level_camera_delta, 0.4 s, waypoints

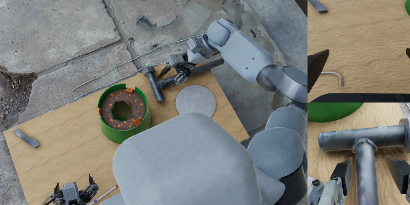R 36 1312 599, -65 71 -27, -39 0 92, 49. L -262 1258 227, -22 61 77, 96 -1 28, 101. Camera 1481, 0 93 37, 100 0 0

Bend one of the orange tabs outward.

R501459495499500500501 L519482537497520501485
